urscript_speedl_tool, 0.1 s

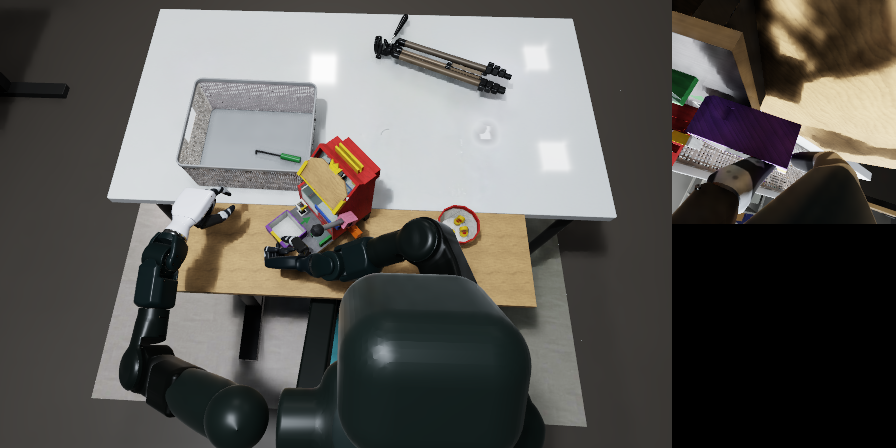R -160 1063 401, -36 61 71, -70 33 -63, 8, tips -32 67 212, -23 95 205, -28 67 143, -46 80 131, -69 90 130. L -282 996 489, 61 61 50, -24 -45 86, 23, tips 8 71 218, 2 115 214, 16 73 152, 34 84 140, 58 94 142. Camera 1137, -1 92 39, 100 1 0

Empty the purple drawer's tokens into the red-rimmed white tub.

speedl(in_tool([0.023, -0.053, 0.014, -0.11, 0.01, 0.03]), a=5) # right
rq_move(255) # right
set_thumb([0.000, 0.000, 0.000]) # right
set_index([0.000, 0.000, 0.000]) # right
set_middle([0.000, 0.000, 0.000]) # right
set_ring([0.000, 0.000, 0.000]) # right
set_little([0.000, 0.000, 0.000]) # right
speedl(in_tool([0.000, 0.000, 0.000, 0.00, 0.00, 0.00]), a=5) # left
rq_move(203) # left
set_thumb([0.000, 0.000, 0.000]) # left
set_index([0.000, 0.000, 0.000]) # left
set_middle([0.000, 0.000, 0.000]) # left
set_ring([0.000, 0.000, 0.000]) # left
set_little([0.000, 0.000, 0.000]) # left
